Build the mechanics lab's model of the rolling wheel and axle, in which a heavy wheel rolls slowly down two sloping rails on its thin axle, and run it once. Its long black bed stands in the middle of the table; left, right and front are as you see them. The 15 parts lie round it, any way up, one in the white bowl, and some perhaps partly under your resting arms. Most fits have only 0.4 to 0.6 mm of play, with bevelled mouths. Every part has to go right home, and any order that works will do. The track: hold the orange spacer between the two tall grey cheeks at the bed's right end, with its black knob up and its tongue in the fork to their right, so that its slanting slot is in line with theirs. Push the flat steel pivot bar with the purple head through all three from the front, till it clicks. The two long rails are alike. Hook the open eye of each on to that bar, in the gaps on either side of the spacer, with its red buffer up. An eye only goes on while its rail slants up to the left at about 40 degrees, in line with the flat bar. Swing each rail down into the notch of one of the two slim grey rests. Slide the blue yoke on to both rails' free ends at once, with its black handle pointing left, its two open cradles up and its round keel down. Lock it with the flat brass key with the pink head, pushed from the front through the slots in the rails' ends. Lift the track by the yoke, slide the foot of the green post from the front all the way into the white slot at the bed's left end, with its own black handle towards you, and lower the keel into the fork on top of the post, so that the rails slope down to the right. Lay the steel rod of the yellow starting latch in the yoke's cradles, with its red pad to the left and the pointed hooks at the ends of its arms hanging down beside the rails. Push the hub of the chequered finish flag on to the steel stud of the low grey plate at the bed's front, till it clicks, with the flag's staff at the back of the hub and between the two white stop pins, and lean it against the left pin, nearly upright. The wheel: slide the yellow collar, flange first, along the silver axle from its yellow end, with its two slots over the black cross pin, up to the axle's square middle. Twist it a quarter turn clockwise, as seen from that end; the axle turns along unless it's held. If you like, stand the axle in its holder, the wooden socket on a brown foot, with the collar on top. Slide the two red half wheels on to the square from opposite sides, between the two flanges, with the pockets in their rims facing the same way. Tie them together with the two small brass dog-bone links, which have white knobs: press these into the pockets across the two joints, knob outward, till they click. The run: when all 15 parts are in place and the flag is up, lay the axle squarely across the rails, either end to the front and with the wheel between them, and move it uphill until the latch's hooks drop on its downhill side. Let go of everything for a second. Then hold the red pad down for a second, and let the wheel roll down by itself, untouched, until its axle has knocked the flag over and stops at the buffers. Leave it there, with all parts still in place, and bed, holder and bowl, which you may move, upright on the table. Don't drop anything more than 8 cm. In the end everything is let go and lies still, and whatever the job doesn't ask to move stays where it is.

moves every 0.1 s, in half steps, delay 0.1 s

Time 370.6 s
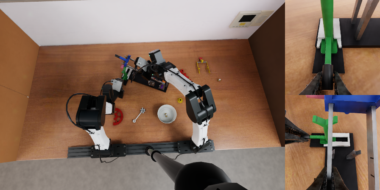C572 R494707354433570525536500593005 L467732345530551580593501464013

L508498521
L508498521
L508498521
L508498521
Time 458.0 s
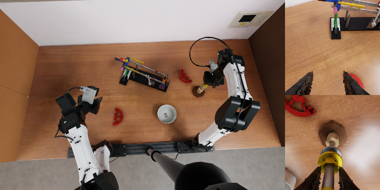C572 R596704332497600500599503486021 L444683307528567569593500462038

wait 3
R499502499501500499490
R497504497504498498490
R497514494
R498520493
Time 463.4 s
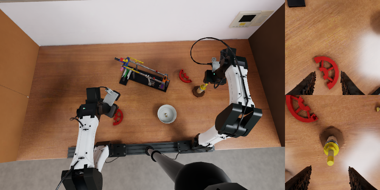C572 R595690334501599513600500493048 L468709292527595516583485447031

R459460549493430493500 L498594412452510571500
R441542562486404492481 L480582445473502554500
R434606570481390491481 L472574474488496539500
R429646560477382492491 L472552492496492524500
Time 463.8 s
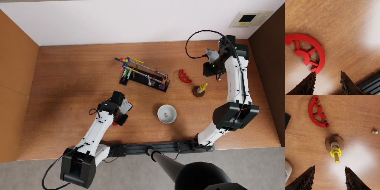C572 R587689343500599512595497530029 L469721283508600500583494444031

R426654551479380491500 L479534496498496517500
R432646534480390492500 L484518499499498513500
R437642514479400493500 L487512499500498511500
R460632495480432495500 L489508497500498511500
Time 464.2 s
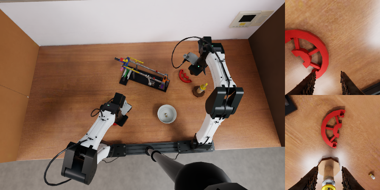C572 R575710354500600507561495579029 L468724283505600500584496445031

R481624485482458496500 L489508497499500510500
R494596478484478499500 L489506497499500510500
R497578477484486499500 L490506499499500510500
R497560477486492500500 L491506497500500508500
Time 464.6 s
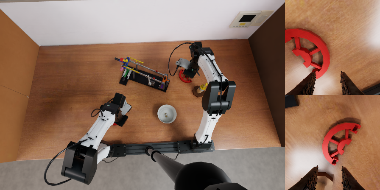C572 R574719355500600506552495586029 L467725283503600500584498446031

R497552477486494500500 L494504497
R495550476486496500500 L496502499
R495548476486496500500
R495548476486496500500
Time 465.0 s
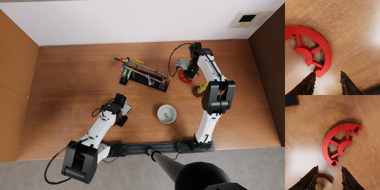C572 R574719355500600506551495586029 L466725283500600500584500446031

R497548477486496500500
R497540480486496500500
R497524489492498500500
R497508494
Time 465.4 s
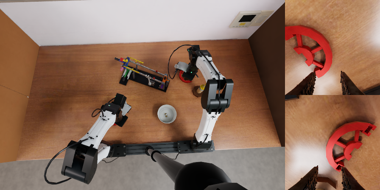C572 R574725352500600500550500587029 L466725283500600500584500446031

hold
hold
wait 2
R500504500 L500504500
R501508501 L499510501
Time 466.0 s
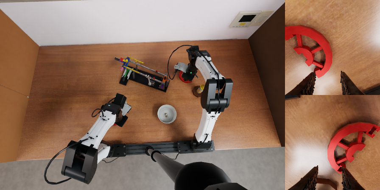C572 R573726352500600499549500587029 L467725283500600500584500446031

R501522499 L499524501
R501532501 L499532499
R501532499 L497530494
R501532499 L497524494
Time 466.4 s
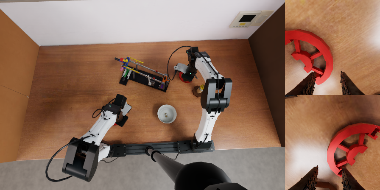C572 R573729352500600500549500587029 L467730283500600501584500446031

R500526500 L497522497
R500524500 L497520497
R500524500 L496520496
R500522500 L497516497
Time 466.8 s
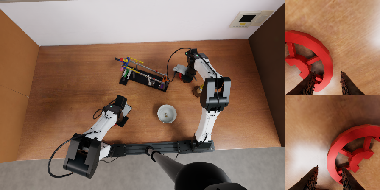C572 R573733352500600500549500587029 L467733283500600501584501446031

R500522500 L497516497
R500520500 L497516497
R500516500 L497512497
R500510500 L497506497
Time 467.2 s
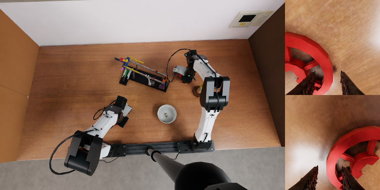C572 R573735351500600499549501587029 L467735283500600501584500446031

R500506500 L497502500
R500506503
R500506503
R500506503
R501504501
hold
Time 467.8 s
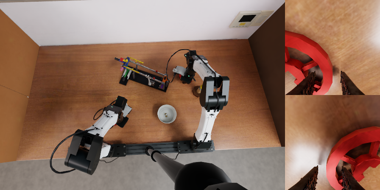C572 R573736351500600499549501587029 L467736283500600500584500446031

hold
hold
R500500500500500500470 L500500500500500500470
R500500500500500500470 L500500500500500500470
R500500500500502500488 L500500500500500500490
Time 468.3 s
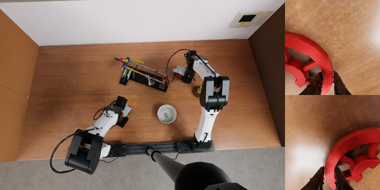C572 R573736351500600499549500587012 L466736283500600500584500445013

R500500500500502500488 L500500500500500500489
R500500500500500500488 L500500500500500500489
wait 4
R500494500
R503490500
R503474500
R503458503
R506440503503518500490
R507426507506536500490
R510422512511562500490
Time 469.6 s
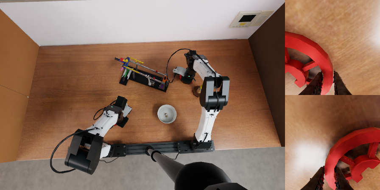C572 R574734348501600493553506584012 L466736283500600500584500445013

R509420520516580498490
R508420521518590498490
R509422520517594500490
R510426518517592500490
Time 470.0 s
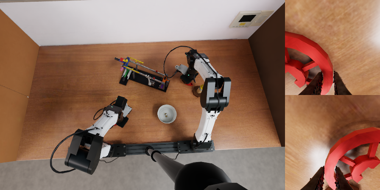C572 R574730347500600493581504559012 L466736283500600500584500445013

R512430517516588498490
R512432517516582498490
R512434517516578498490
R512434517517572500490
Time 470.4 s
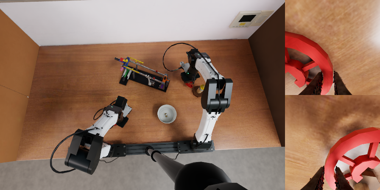C572 R574728346500600492597502524012 L466736283500600500584500445013

R515434517517568500490
R513436515516562498490
R512440511514558500490
R512442511514552500490
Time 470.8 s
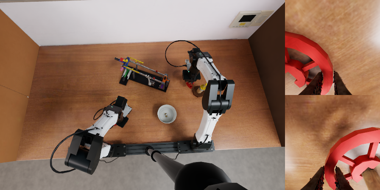C572 R575725345500600493600500495012 L466736283500600500584500445013

R512442511514548500490
R513444507513544498490
R516446504513542498490
R521452498513534498490
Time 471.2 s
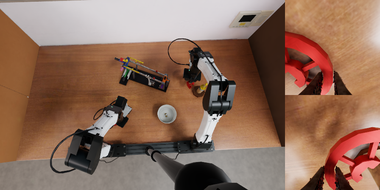C572 R575723345500600494597499475013 L466736283500600500584500445013

R525456491511526500490
R527462487510516498490
R522464488510510498490
R517464497511506500490
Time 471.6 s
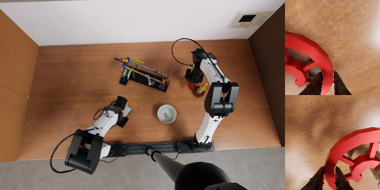C572 R578722342500600493594498466013 L466736283500600500584500445013

R514464502513504498490
R513464507513504498490
R510464507511504500490
R510464507511504500490
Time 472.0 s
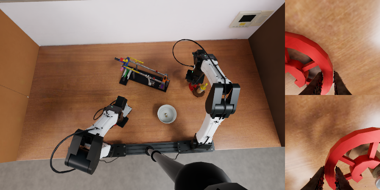C572 R578722341500600494594498466013 L466736283500600500584500445013

R510464507511502500490
R509464508511502500490
R506470508510502498490
R503484506
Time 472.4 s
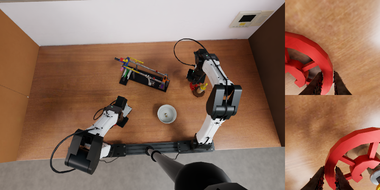C572 R579718342500600498594500465013 L466736283500600500584500445013

R503494503
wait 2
R503500500
R504500498
R507500493
R510500487501500501490
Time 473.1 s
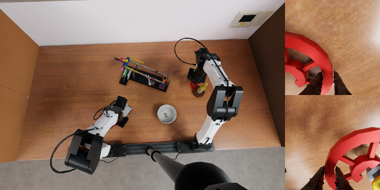C572 R580718342500600499594500465013 L466736283500600500584500445013

R509498484
R507498487
R501500490
R500504492
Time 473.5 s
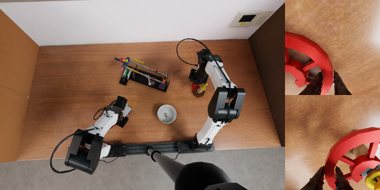C572 R582717340500600500593500463013 L466736283500600500584500445013

R498504493
R498502493
R497502494
R497502494
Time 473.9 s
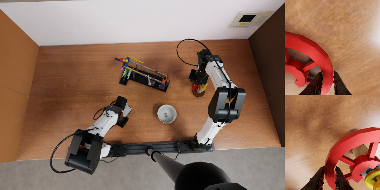C572 R582717340500600500593500463013 L466736283500600500584500445013

R497502497
hold
hold
hold
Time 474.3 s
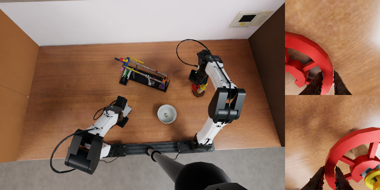C572 R582718339500600500594500465013 L466736283500600500584500445013

R499500499
R500500497
R504500496
R506500494
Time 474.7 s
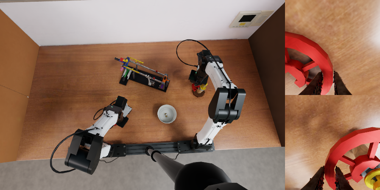C572 R582718339500600500594500465013 L466736283500600500584500445013

R507500493
R507500493
R506500494
R504500496
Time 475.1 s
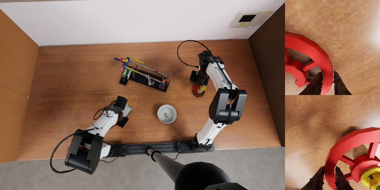C572 R583718338500600500594500465013 L466736283500600500584500445013

hold
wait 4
R501500499
R503502497
R503502494501498501490
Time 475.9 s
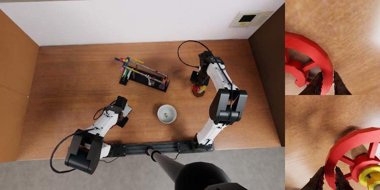C572 R584718337500600500594500465013 L466736283500600500584500445013

R504502493
R504502490
R503504491
R501504493
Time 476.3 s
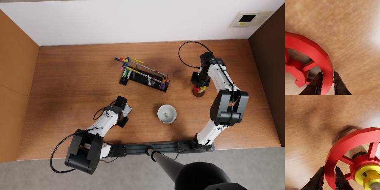C572 R584718336500600501594501465013 L466736283500600500584500445013

R501504493
R503504491
R504504493
R504504493
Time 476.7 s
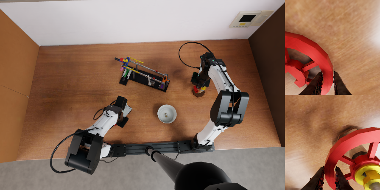C572 R584717336499600502594502466013 L466736283500600500584500445013

R503506494
R501506493
R501506493
R501506493
R500506494
R501506496
R501506496
R501504496
R501504496
R500504497
R501504499
R501504499
R501504499
R501504499
R501504499
R501504499
R501504499
R501504499
R501504499
hold
R501504499
hold
R501504499499500499522
R501504499499500499522
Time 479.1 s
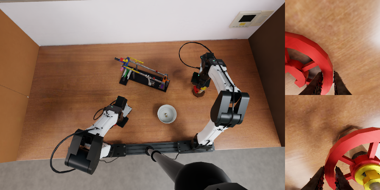C572 R585718335499600501594502466024 L466736283500600500584500445013

R500502500500500500516
R496496507
R496496507
R497496506
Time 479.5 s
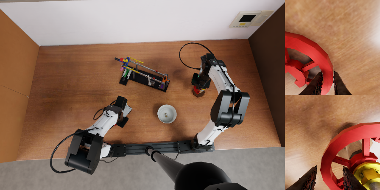C572 R585718335499600500594501465033 L466736283500600500584500445013

R497496506
R497496506
R497496506
R497496506
R500496506
R500496506
R500496506
R500496506
R500496506
R500496506
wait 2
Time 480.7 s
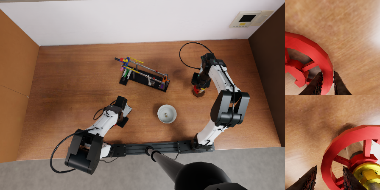C572 R585718336499600501594502465033 L466736283500600500584500445013

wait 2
R500496500 L501494501
R500492500503500500500 L501488501
R500478503507500498500 L500470503
R500464503513500498500 L503450506
R489446517524496501500 L532424536512492481490
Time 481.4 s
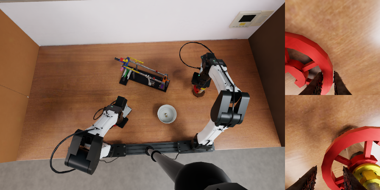C572 R585717336499600503594502465033 L466733280499600496584499445013

R480430530537492505500 L561406566520482464490
R455438554551480513500 L593388585523472444490
R431458561554470521500 L613378585517464430490
R401470561560452530500 L619362577512464420490
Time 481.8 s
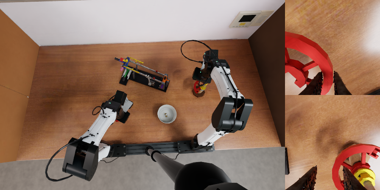C572 R582708348497595530595512472033 L476720292517598507587488453013

R380470560565440534500 L619348569506466415490
R367446545572430532500 L613332555502472414490
R359426529577424529500 L609322545499478414490
R360410499580420523500 L597314529496486417490
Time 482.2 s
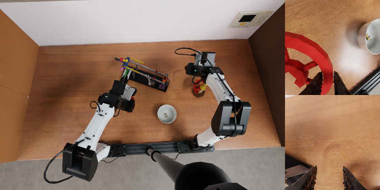C572 R566701363473572564595528509033 L492700302551585515583456466013

R361404475580418518500 L587312516494490420490
R367404443578416511500 L571324501494496428490
R372402423581416505500 L559336493494502434490
R380406394582418501500 L546358486494506442490
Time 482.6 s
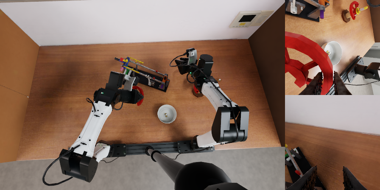C572 R546681363439528574579513560033 L503676306577562516564428473013

R388412374586420496500 L538370483496508446490
R400426350586422491500 L532388481497510451490
R411438335586424488500 L529400478499512452490
R428456326583430485500 L523414475499512458490
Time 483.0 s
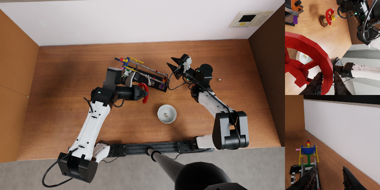C572 R533667347418498558556478580033 L507666306587548513549417474013

R439470323580436482500 L516430471498514465490
R453490340569446483500 L509448470496512472490
R462498357560454483500 L505462474498510479490
R467508383546464486500 L502470477498508484490
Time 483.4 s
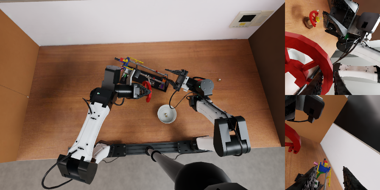C572 R524660325405485529532441574033 L510660305593537510538411473013

R466508402538470489500 L501476479500506489490
R463508434525480491500 L498478482501506490490
R461506460514488494500 L500480483503506491490
R465502475510494495500 L500480483503506491490
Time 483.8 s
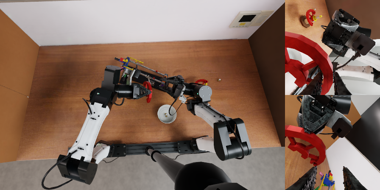C572 R518660315402487515520430569033 L510659304593535508536410474013

R471496484510498498500 L500484486504504493490
R481488491510502501500 L498488490
R489482495510504501500 L500494494
R496482496509504503500
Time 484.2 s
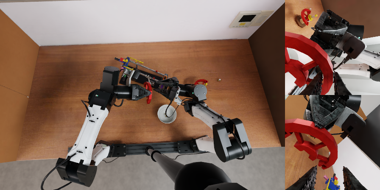C572 R514662314402488513517430569033 L510656302595532507532410472013

R498482493509502503500
R498482493509502503500
R500484492509500503500
R500484492509500503500
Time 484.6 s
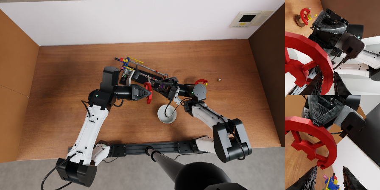C572 R514662314402488514518429568033 L510657302595531507532410472013

R500486492507500501500
R500492494
R500496497
hold
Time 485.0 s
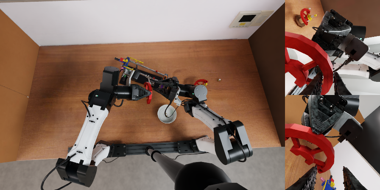C572 R514659313402487513519427565033 L510657302595531507532410472013

hold
hold
R496502502
R493500502
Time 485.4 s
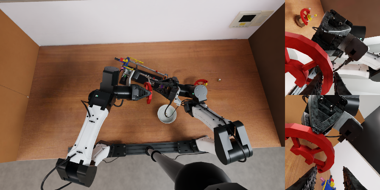C572 R514660313402487513519427566033 L510656302595531507532410472013

R486496503499500501500
R482494505
R483496506
R485500507
